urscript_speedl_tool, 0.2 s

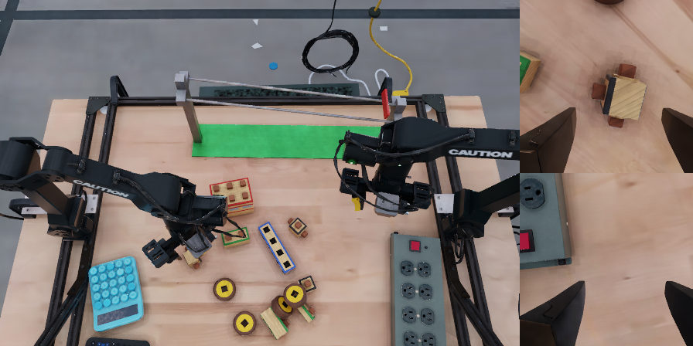R 243 893 315, -5 97 -25, -98 0 22, 56. L -173 961 244, 5 98 -21, -74 -11 -66, 60. Camera 1023, -1 91 41, 100 1 0

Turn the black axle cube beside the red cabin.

speedl(in_tool([0.000, 0.000, 0.000, 0.00, 0.00, 0.00]), a=5) # right
rq_move(75) # right
speedl(in_tool([0.008, -0.001, -0.016, -0.12, -0.13, -0.69]), a=5) # left
rq_move(56) # left
